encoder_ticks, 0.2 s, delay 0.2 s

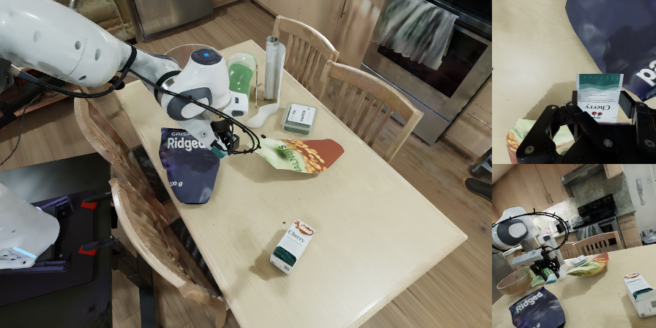R joints -13 25 23 -118 -14 144 -11, 600 102 167, 5 3 -100, -48 88 0, 64. Camera 502 -491 915, 16 55 -82, 96 -28 0
1899,2334,2310,710,1890,3682,1919,64

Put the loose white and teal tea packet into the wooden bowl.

1992,2359,2361,746,1865,3686,1873,55
